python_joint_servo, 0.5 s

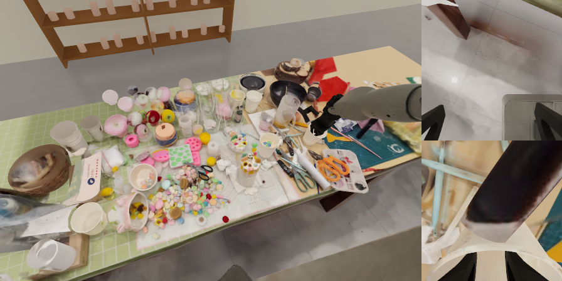R joints -22 -80 71 56 -75 -33 27, 324 -812 72, 9 -1 -100, -8 -100 0, 28. L joints -26 50 -21 -108 65 30 -32, 327 330 21, 43 0 -90, 0 -100 0, 89. Torso joints -66. Base. Head -40 54. Camera 182 5 861, 44 -40 -80, -65 -76 2
right.servo_j([-0.392, -1.402, 1.234, 0.974, -1.303, -0.584, 0.463])
right.gripper.move(0.028)
left.servo_j([-0.463, 0.870, -0.371, -1.889, 1.127, 0.525, -0.559])
left.gripper.move(0.089)
torso.move(-0.066)
base.move(0.000, 0.000, 0.000)
head.move(-0.696, 0.936)

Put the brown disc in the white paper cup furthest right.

right.servo_j([-0.406, -1.621, 1.212, 1.222, -1.381, -0.640, 0.431])
right.gripper.move(0.027)
